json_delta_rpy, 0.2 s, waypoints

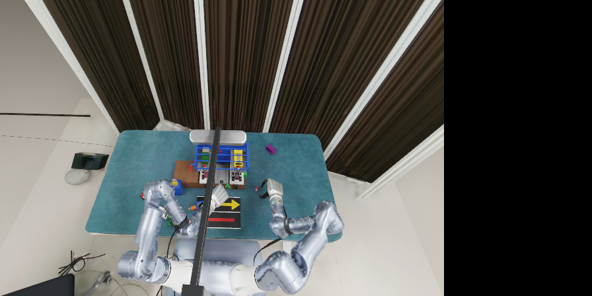R 425 -219 126, 16 73 -67, 98 -21 1, 46, tips -24 92 114, -39 129 134, -34 77 77, -48 82 64, -65 80 58. L 366 22 128, 18 23 -96, 70 -71 -5, 67, tips -4 86 130, 11 141 149, 13 82 72, 32 78 72, 49 80 66. Camera -93 -35 1273, 56 3 -82, 5 -100 0

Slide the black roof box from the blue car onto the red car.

{"right": {"rotation": {"roll": 0.0, "pitch": 0.0, "yaw": -0.1}, "grip": 0.48, "thumb": {"thumb_x": 0.2, "thumb_y": 0.6, "thumb_z": -0.8}, "index": {"index_x": 0.0, "index_y": -0.1, "index_z": 0.0}}, "left": {"position": {"x": 1.6, "y": 27.5, "z": 4.6}, "rotation": {"roll": -0.3, "pitch": -0.5, "yaw": 7.2}, "grip": 0.50, "thumb": {"thumb_x": 0.0, "thumb_y": -0.1, "thumb_z": 0.1}}}
